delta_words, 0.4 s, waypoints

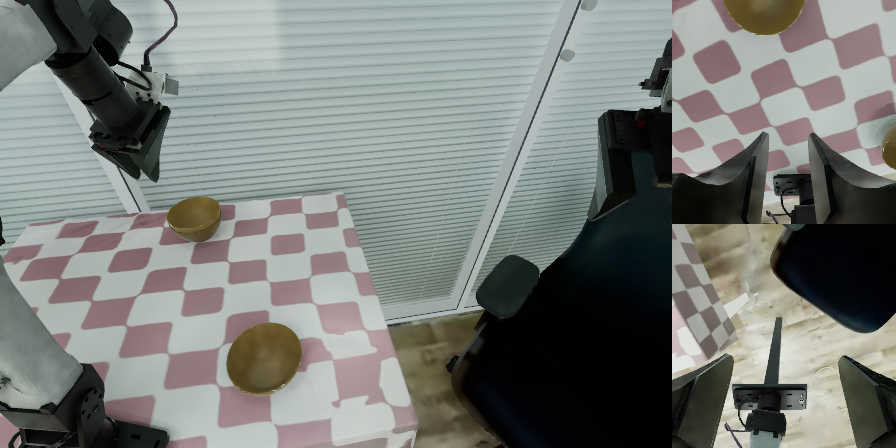R 361 253 307, 9 88 47, 98 0 -18, 87. L -322 305 478, 6 93 37, 97 3 -24, 32. Camera 563, 0 66 75, 100 0 0

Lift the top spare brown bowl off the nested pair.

L right 46 down 139 away 89 tipnear 11 cw 7 tipleft 13 close 1
